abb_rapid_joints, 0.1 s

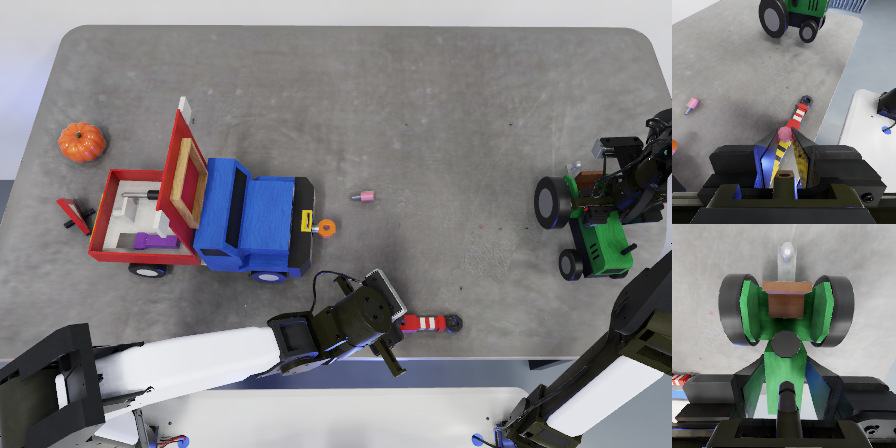R joints -26 109 95 -73 -2 -28, 331 -460 108, 0 1 -100, 4 -100 -1, 46. L joints -69 97 56 -4 -7 -4, 182 -105 91, 34 -61 -71, -87 -49 0, 18. Camera 9 -5 835, 41 -1 -91, -1 -100 1
T_ROB_R: MoveAbsJ [-25.7,109.3,94.6,-72.9,-2.2,-28.5], vmax, fine, tool0;
T_ROB_R: g_MoveTo 46.0;
T_ROB_L: MoveAbsJ [-69.3,96.5,55.8,-3.7,-7.2,-4.4], vmax, fine, tool0;
T_ROB_L: g_MoveTo 17.6;

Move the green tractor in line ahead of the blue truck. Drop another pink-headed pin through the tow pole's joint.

T_ROB_R: MoveAbsJ [-24.3,108.3,92.9,-72.7,-2.2,-34.6], vmax, fine, tool0;
T_ROB_R: g_MoveTo 0.0;
T_ROB_L: MoveAbsJ [-71.1,101.6,62.1,-5.5,-8.9,-6.2], vmax, fine, tool0;
T_ROB_L: g_MoveTo 0.0;
